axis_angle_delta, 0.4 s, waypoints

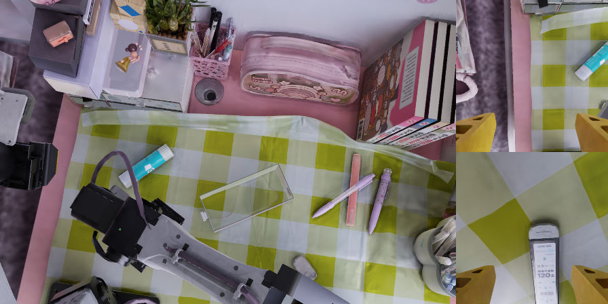R 140 157 52, 2 5 -100, 87 -50 -1, 57. L 224 342 222, 32 -1 -95, -1 -100 1, 60. Camera 106 16 955, 22 3 -97, 14 -99 0

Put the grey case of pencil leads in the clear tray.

right position: 0.6 -0.9 1.2; rotation: 0.44 -0.27 0.85 4.1; gripper: 5.6
left position: 0.0 0.0 0.0; gripper: 5.9
